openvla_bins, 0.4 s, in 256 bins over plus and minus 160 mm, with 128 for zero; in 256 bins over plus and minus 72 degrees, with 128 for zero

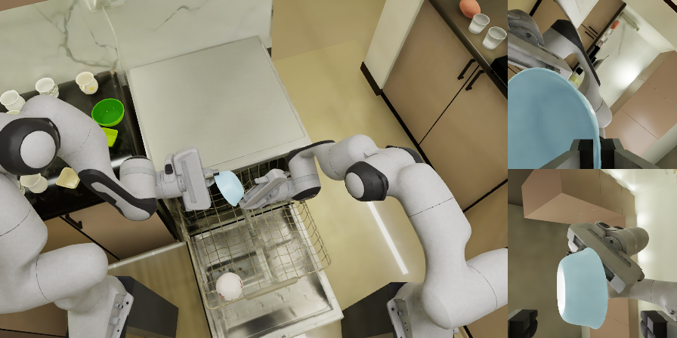R -18 68 1253, -68 -3 -73, -61 58 54, 78. L -114 19 1148, 98 -18 -2, -17 -90 -40, 5. Camera 1207, -1 -45 -89

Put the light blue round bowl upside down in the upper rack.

109 126 106 128 128 128 255 128 128 128 128 128 128 0
